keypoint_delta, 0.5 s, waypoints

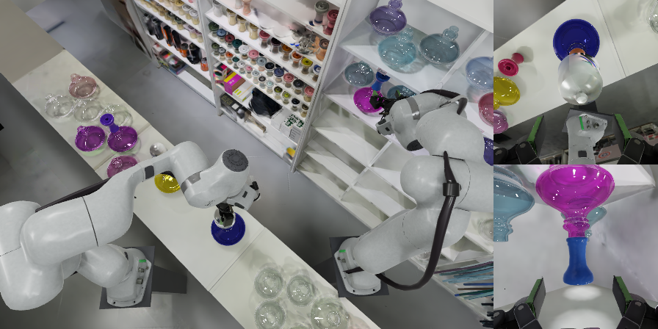R 566 1017 791, 1 38 93, -100 0 1, 87. L -110 995 280, -21 97 -10, 35 -2 -94, 87. Camera 1308, -1 91 41, 100 1 0

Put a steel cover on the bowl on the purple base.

R500500500505500500496500500 L510511500501503501495497509
